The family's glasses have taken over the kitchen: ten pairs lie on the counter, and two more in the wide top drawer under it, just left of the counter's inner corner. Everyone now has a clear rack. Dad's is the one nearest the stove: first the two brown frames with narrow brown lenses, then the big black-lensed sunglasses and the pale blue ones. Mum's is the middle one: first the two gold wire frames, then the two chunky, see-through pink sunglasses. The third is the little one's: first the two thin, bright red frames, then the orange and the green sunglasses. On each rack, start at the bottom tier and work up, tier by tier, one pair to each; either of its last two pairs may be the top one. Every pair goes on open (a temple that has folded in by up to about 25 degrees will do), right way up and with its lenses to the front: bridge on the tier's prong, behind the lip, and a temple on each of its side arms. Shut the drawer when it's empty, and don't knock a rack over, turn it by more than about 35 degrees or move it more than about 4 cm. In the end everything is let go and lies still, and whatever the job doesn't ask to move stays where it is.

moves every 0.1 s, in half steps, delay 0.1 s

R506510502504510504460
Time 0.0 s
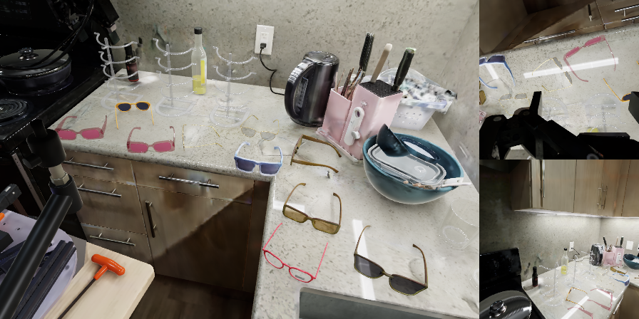C539 R425560416522595520410512542088e353469303

R512520505507520507460
R517532509511532511460
R525540514513540515460
R531548517515546517466
R535550519516550519476
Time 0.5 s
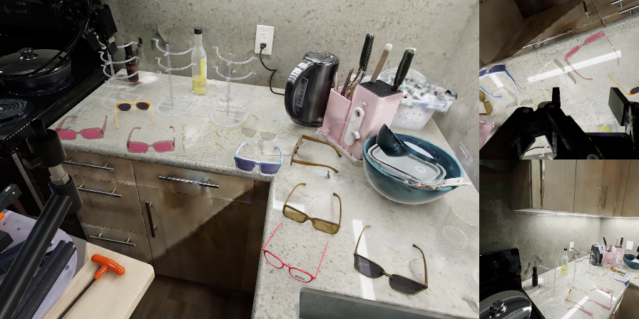C539 R427564417521596521417506555049e354468306

R535552519516552519487
R535552519516552521500
R535550517514552521500
R535550517514552521500
R537548519514554521500
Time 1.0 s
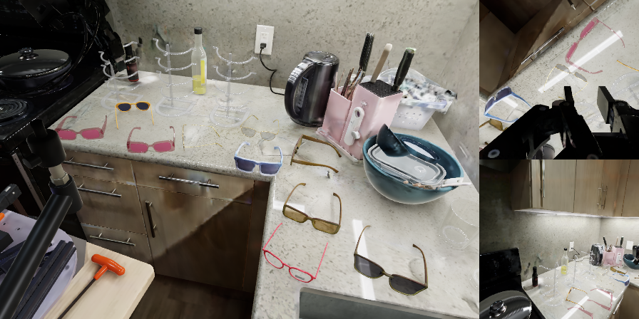C539 R431573420516596524438491578031e359465315

R536548521514554521500
R538548521512554521500
R540548521512552521500
R542546524510552521500
R542548524510552521500
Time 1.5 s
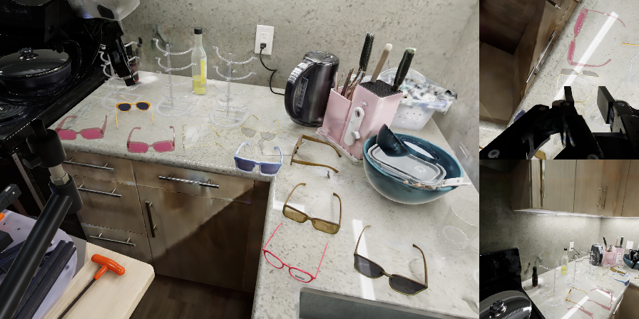C539 R435582422511596527468477592031e365463325

R542548525510554523500
R540548525510554523500
R540548527510552523500
R538548529508552523500
R538548529508552523500
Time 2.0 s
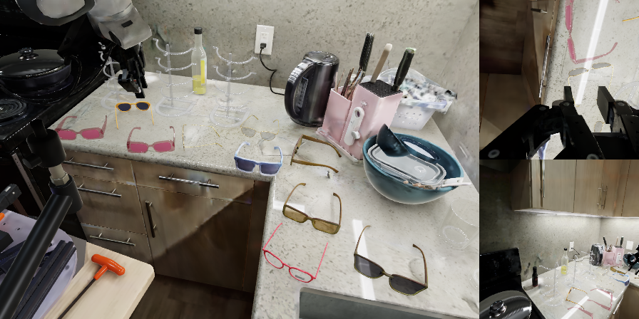C539 R441591424506595530502470595031e372463335

R538550529508552523500
R540550529508552523500
R540550527506552525500
R540550527506552525500
R540550527504552524500
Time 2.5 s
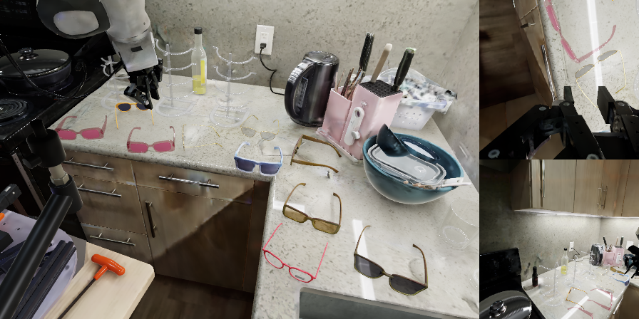C539 R446600426502594533536468588031e380465346

R538550529504552524500
R538550529504550526500
R536550529506550529500
R536550527506550529500
R536550525506550531500
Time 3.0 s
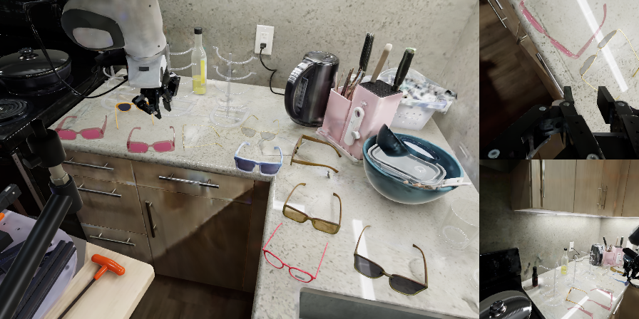C539 R451609429499593535566474571031e386469357

R538548525504550530500
R538548527503550532500
R538548527505550533500
R536550529505550533500
R534552529504548530500
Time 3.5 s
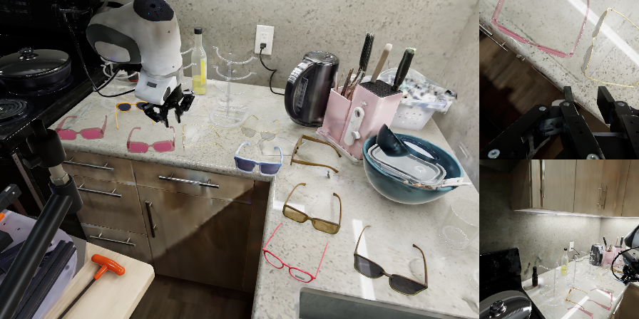C539 R456618432495593538587486546031e393474366

R526552530504538524500
R519548532505528518500
R514542531505520514500
R510532531505514512500
R506524529505510510500
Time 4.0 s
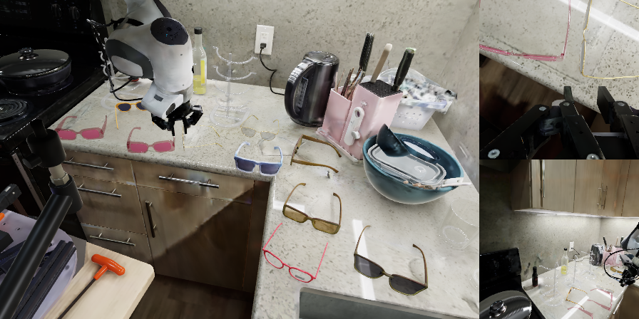C539 R459627434493592539596496528031e398480373

R506518527505508508500
R504516524505506506500
R502516524505504506500
R502516522505504506500
R502512520504504504500
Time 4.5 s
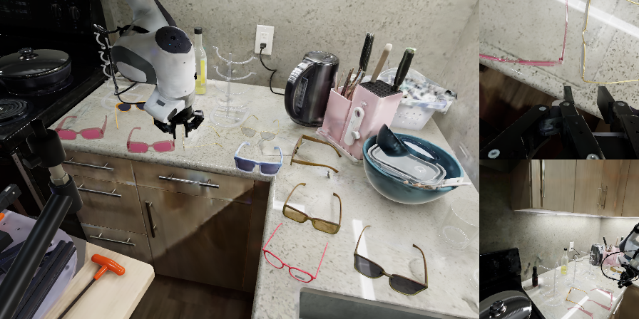C539 R459631437492592539597498526031e401483376

R505506516504504504500
R505502514506502504500
R505498514506504504500
R503496512506504504500
R503496512506502504500
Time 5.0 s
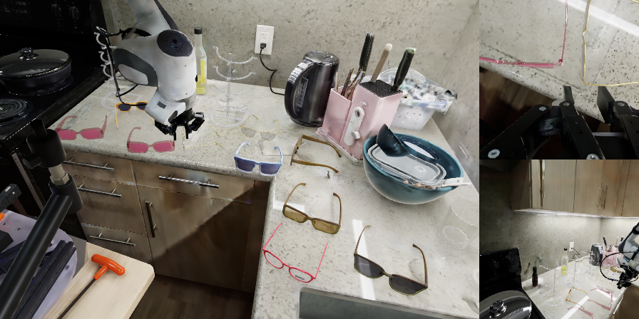C539 R460632438491592539597499525031e401485377

R501498510
R501498508
hold
hold
hold
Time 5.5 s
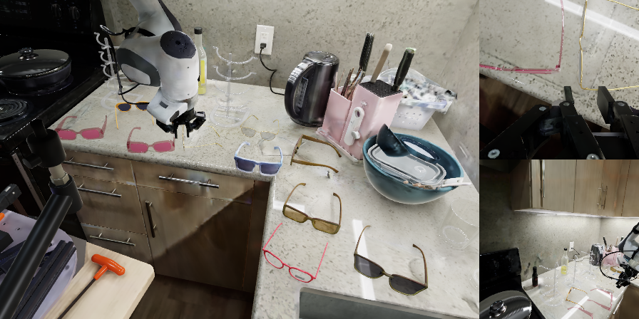C539 R460632439490591541597500524031e403485377

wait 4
R503524514498502498500
R504542528
R505552533
R506558531
R508556525
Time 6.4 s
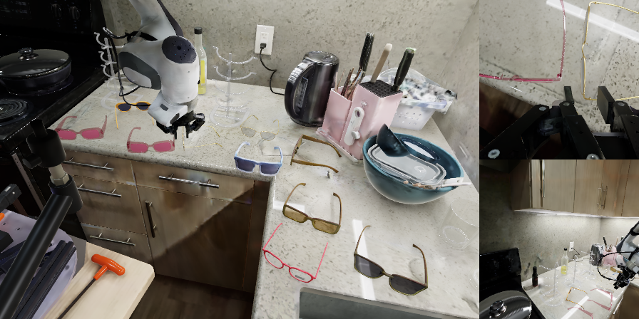C539 R459636443489590542597501524031e404488380

R511550519496502496500
R513540515498502494500
R513528511498504494500
R513522507498504494500
R512520505496502494500
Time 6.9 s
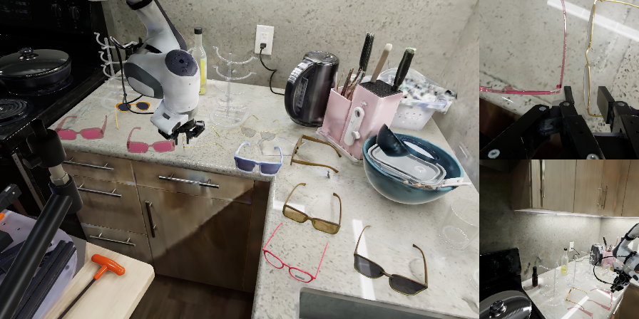C539 R458644446488590542597502524031e406494384

R512520505496502494500
R512520505496502494500
R510522505496502494500
R510518503496502494500
R510512501496502494500
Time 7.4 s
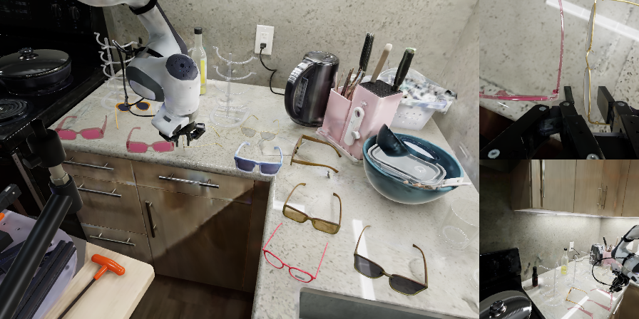C539 R458647448488590542597502524031e407496386

R510506499498502494500
R510502497498502494500
R510502497498502494470
R510502495496502494470
R508502497496502496473
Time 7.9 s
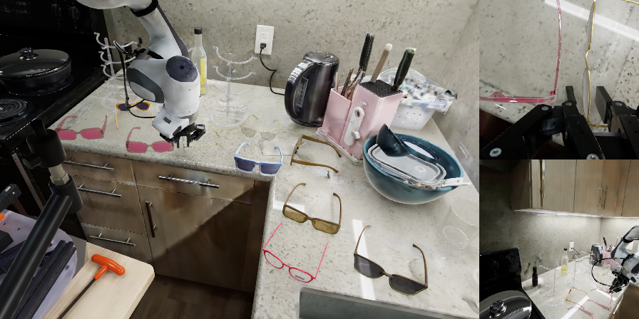C539 R459648448489590542597501523022e408497386

R504502498498500498483
R502502498498500498493
hold
hold
hold
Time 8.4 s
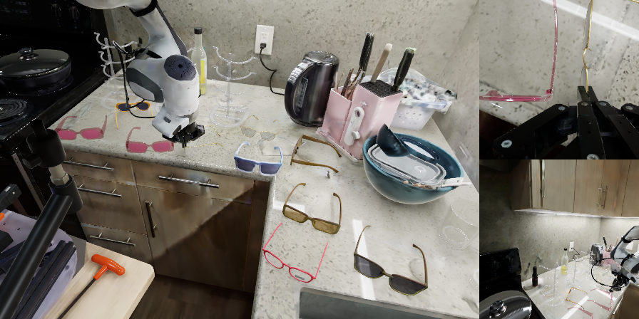C539 R460648448491591541597499523002e408497386

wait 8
R498482500
R498464500
R498434500
R496406500
R488390503500494502498
R476386504500486502498
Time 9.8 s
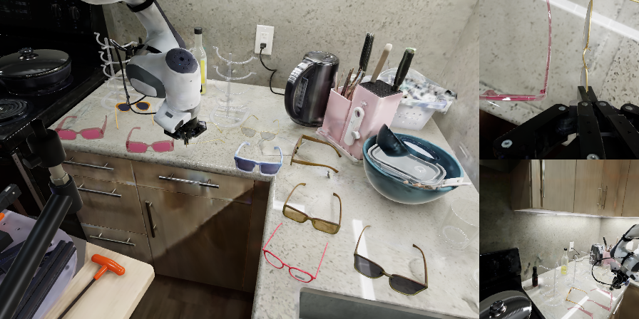C539 R462643449492591540597498524002e406495385

R461408509498474504498
R451434510498464506498
R447460514496456506498
R447476514494452505498
R448484520496448506498
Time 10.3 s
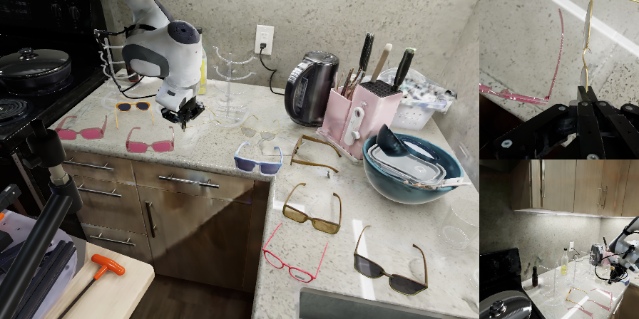C539 R458633452487593536591496542002e402489382

R454486524498446506498
R460490529500444506498
R464494529500442506498
R466498529500442506498
R463500531502442506498
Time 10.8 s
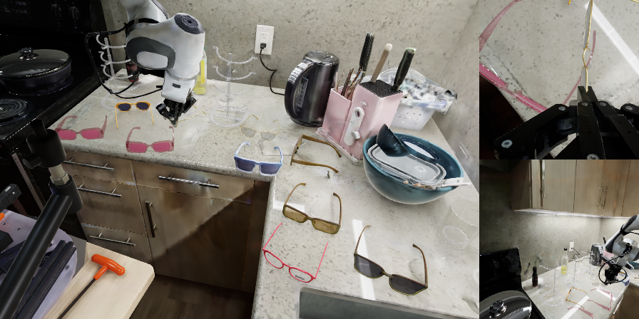C539 R450632457476593527572498569002e401490384

R463500533503442508498
R461500535503442510498
R463500535505442512498
R465498535505442512498
R469498538507446513498
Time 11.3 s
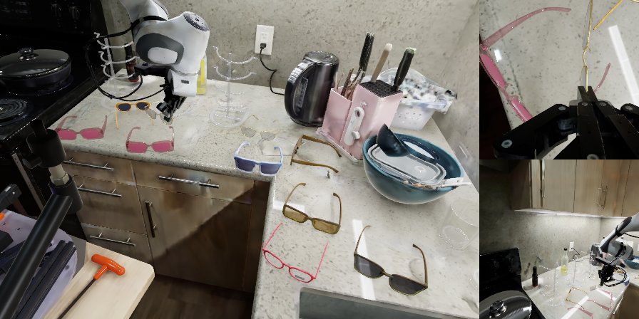C539 R444634463466592519544498590002e402495388

R473498540507448513498
R482498543505460512498
R492496544503470510498
R499496540503478508498
R499494532501484508498
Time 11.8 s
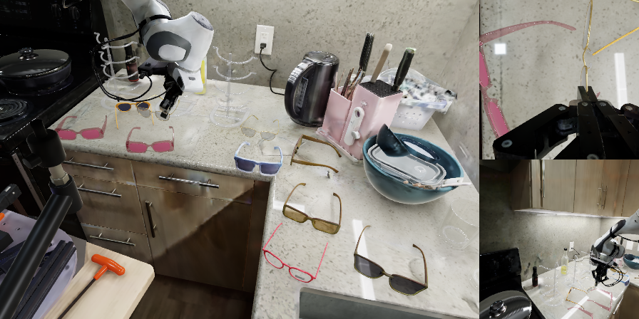C539 R440635471459591512520496598002e405502392

R500492524501488508498
R500490520499492508498
R503488518500494506498
R501488516500494506498
R501486516498494506498
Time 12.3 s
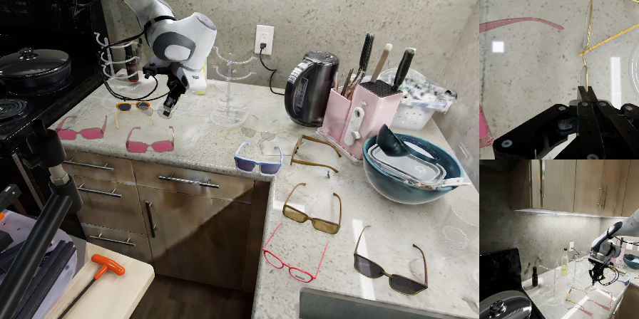C539 R441637476459590512516495599002e406506394

R499486514498496506498
R497486508498496506498
R496486504498498506498
R494484498495498508498
R494484498495498508498
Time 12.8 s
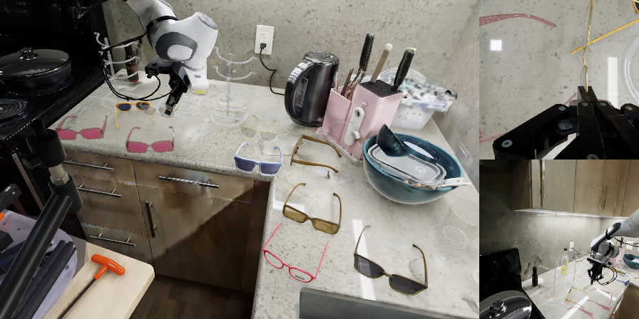C539 R441637478459590512515494599002e406508395

R494482496495498508498
R494482496496498506498
R496484496
R496488498
R496494498
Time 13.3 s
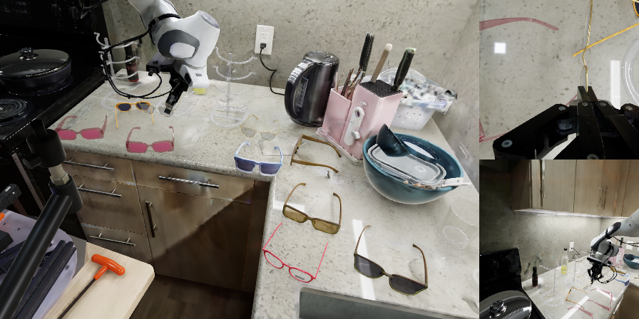C539 R441636478457590510514496599002e407508395

R496496500
hold
hold
hold
hold
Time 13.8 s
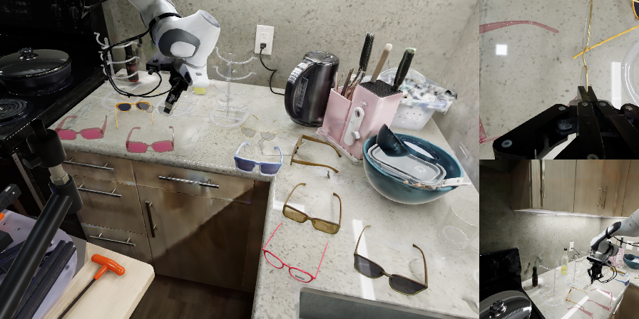C539 R441635478456589509514497599002e407509395

hold
R503498512
R504498526
R506498545500502500498
R509502557
R511510563
R513516567502502500498
R515518567504500500498
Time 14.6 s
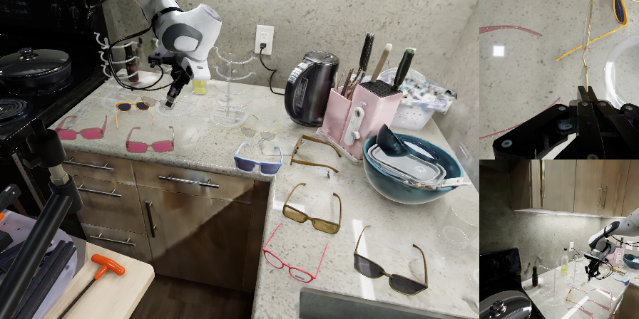C539 R441632485456589510515496599002e408512396

R515520565508500501498
R515518561510500501498
R515518559510500501498
R514514555510500501498
R512512553512500501498
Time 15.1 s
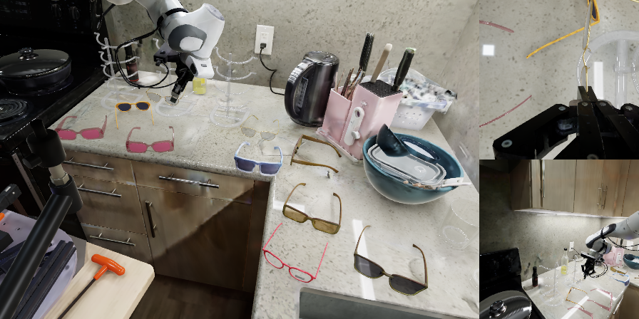C539 R444633494457589514515492599002e409520398

R510514549512502501498
R508514547514502503498
R507516543516502501498
R507518543518502501498
R507518543520502500498
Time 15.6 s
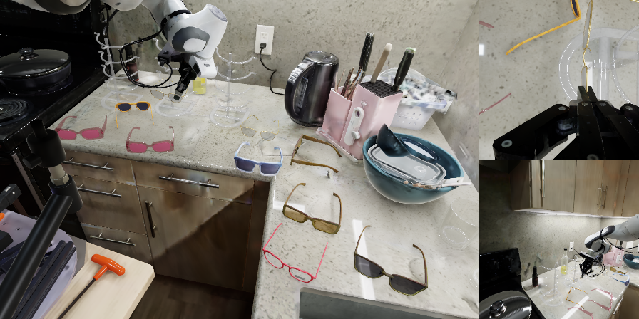C539 R445634500457588518516488598002e411524399

R507520543522502498498
R505518537520500498498
R503518532520500498498
R503518532522500496498
R504518530522502496498
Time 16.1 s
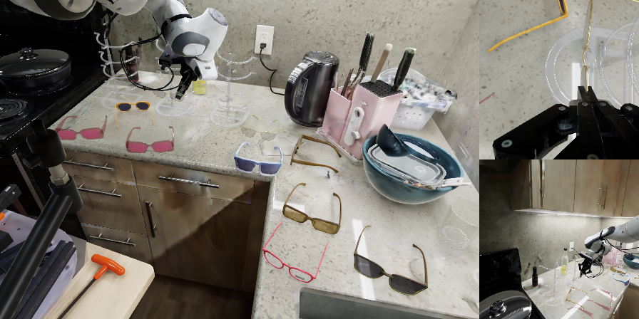C539 R446635504457587525516480597002e411526399

R502520526520502496498
R501518518514502497498
R499516512510502499498
R499514510510500499498
R499512510508500499498
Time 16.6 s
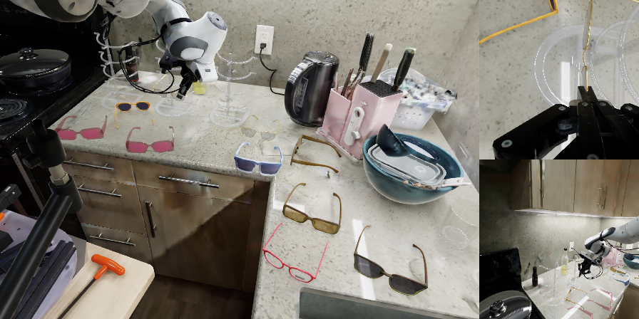C539 R447636507458586530516475595002e412527399

R499512510508500499498
R499512510508502499498
R499512508506502498498
R498510504
R498506502
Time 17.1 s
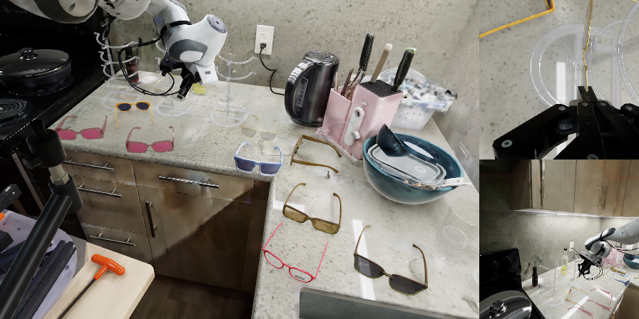C539 R447637508458585533516472594002e412527399

hold
hold
hold
hold
hold
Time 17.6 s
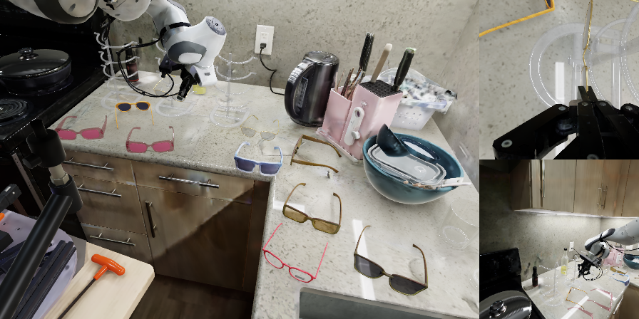C539 R447638508459585533516471594002e412527399

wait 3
R502504498506498498498
R502510498512498497498
R500516498516496495498
R494518496518496495498
R493514493518498497498
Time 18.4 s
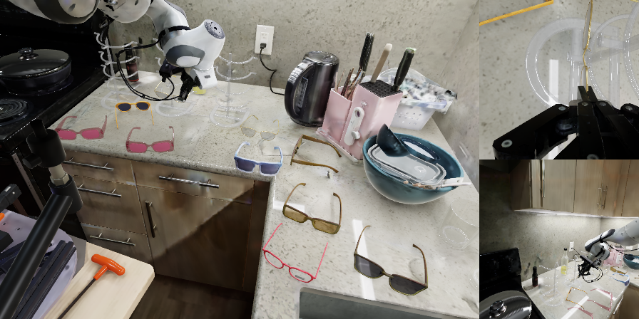C539 R447640509461584538515465593002e412527399

R493508493520498498498
R495500492514498499498
R495492492508498501498
R493492489
R493492491
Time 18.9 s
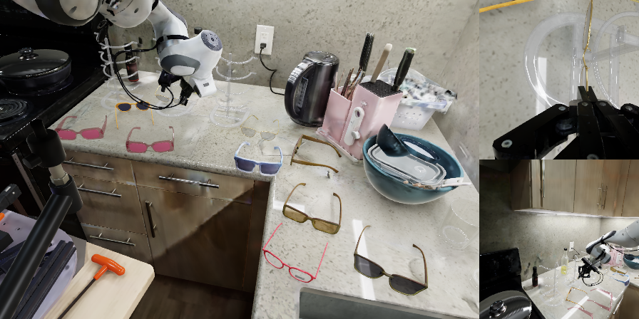C539 R448642509462581544514457589002e413526398

R493492493
R493494493
R495494494
R496494496
R500494498
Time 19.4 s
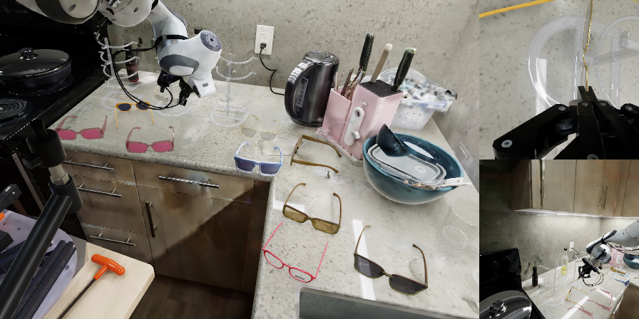C539 R447642508462581545513457589002e414525397

hold
hold
hold
hold
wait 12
R500504500500500500519
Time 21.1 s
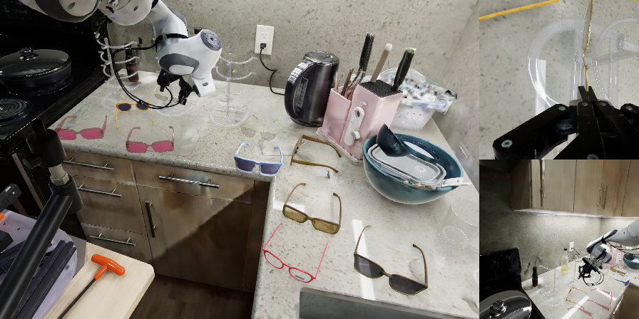C539 R447641508462581545513457589002e414524397

R500504500500500500519
R500504500500500500517
R500504500500500500506
hold
hold
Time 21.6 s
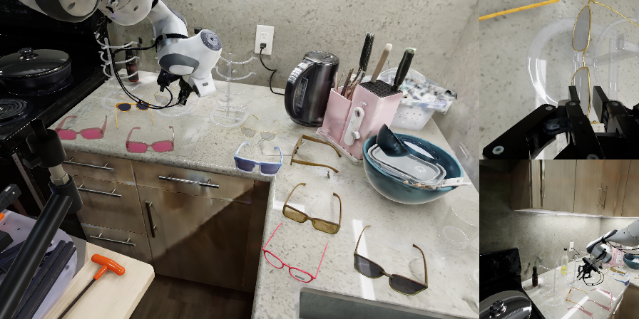C539 R446641508462581545514457589021e414524397

hold
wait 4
R506488500
R512478497
R517466485
R520454472
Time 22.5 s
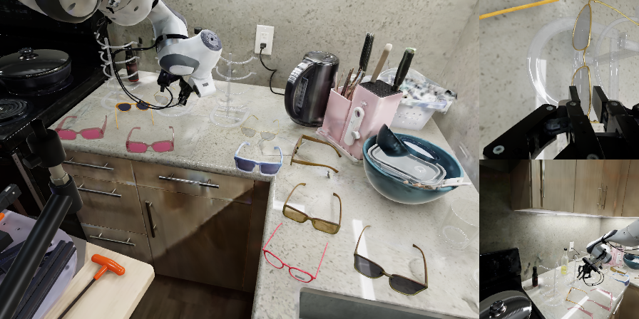C539 R447641508462581545513457589020e414524397

R513446445500500500510
R501440420498498500510
R474442404494496496507
R450444398493496491500
R445454415493498491500
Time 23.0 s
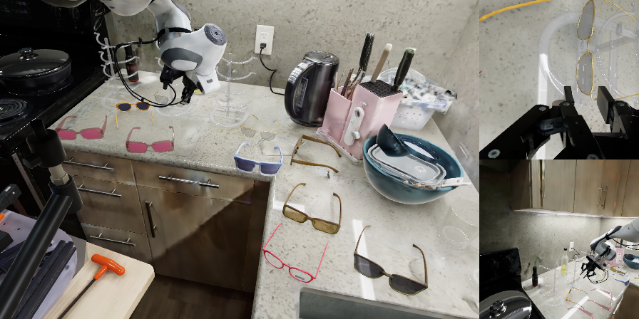C539 R451635501464582545512457589031e415516393

R424458424491498487500
R413462429489498483500
R413466435489496483500
R404464444486496479500
R404462452482496474500
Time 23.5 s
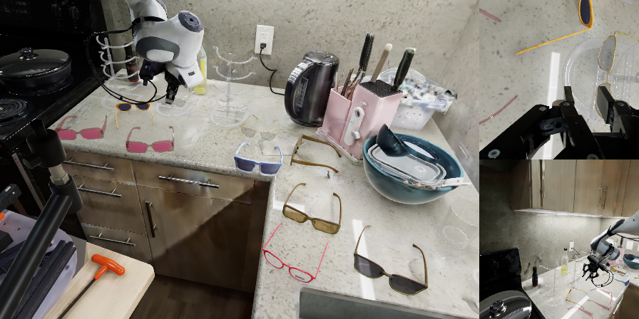C539 R439631492470587540506460591031e407502390

R421464457482498476500
R424462478480498472500
R428462494480498470500
R444466497482500474500
R449472516484500477500
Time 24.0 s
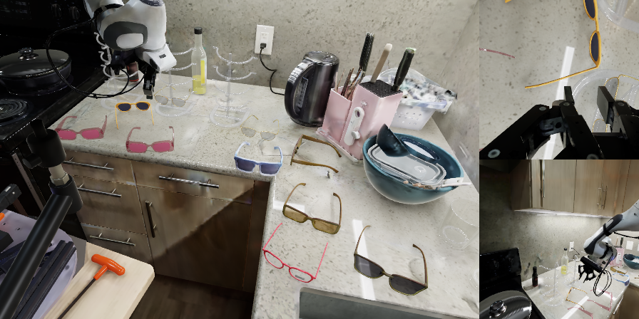C539 R423626492482594529495470595031e393494392

R460478523486502479500
R472484528486502481500
R481496531489502485500
R490508527489502489500
R498518522491504493500
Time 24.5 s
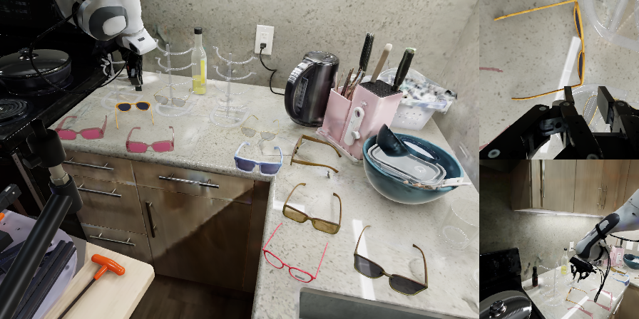C539 R414623498495597523489477597030e382493395

R503522516490504495500
R505518510492504497500
R505516506492504499500
R506514502492504499500
R506514502492504499500
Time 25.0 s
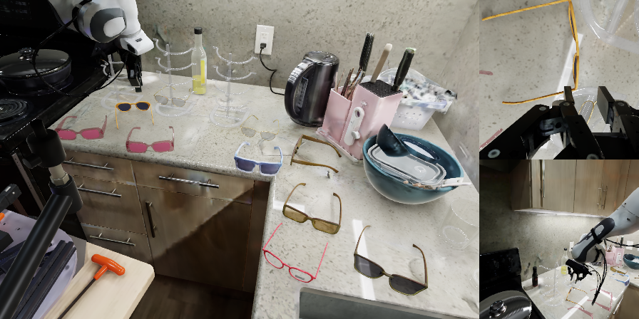C539 R413627501498598521489479597030e379497398

R504516502494504500500
R502516500494502502500
R504510498494502502500
R504506498494504502500
R504500498
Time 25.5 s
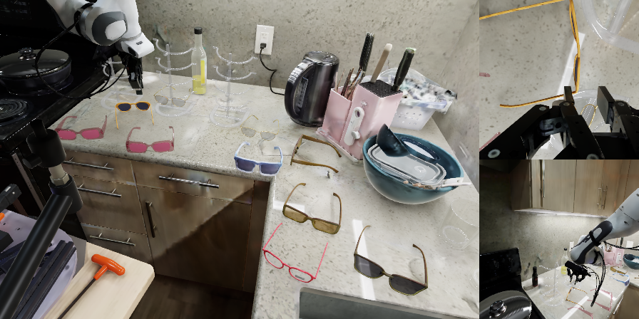C539 R413630502498598520488480597030e379499400

R504498496
R504498494
R504498494
R504498494
hold
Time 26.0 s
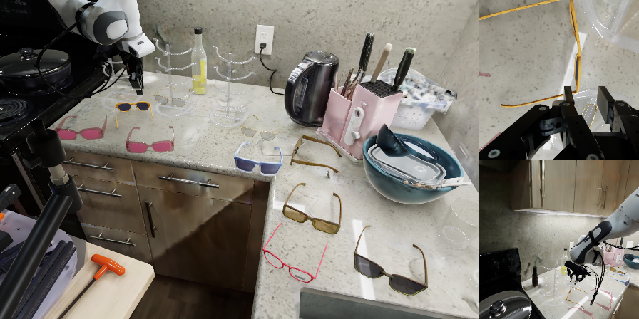C539 R413630502498598519490481598030e379500400

hold
hold
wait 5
R501526510
R505546516
R505554518
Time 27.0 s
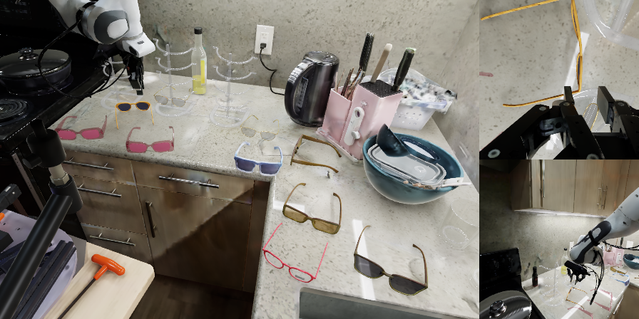C539 R413631502498599517490483598030e379501401

R504558520
R504554520
R502546522
R502538522506500500500
R502526520508500501500
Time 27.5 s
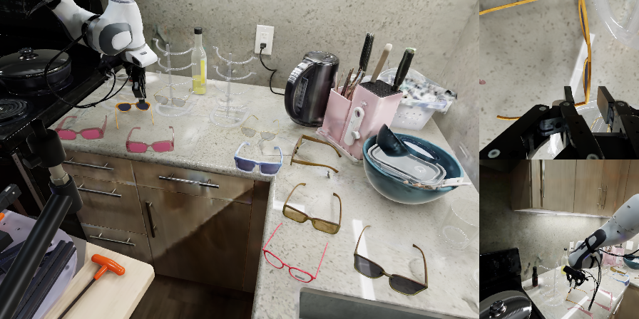C539 R414640503499599515489485598030e379508405

R500520520508500501500
R501518518508500503500
R501518518508500503500
R501520516508502503500
R501522516508502503500
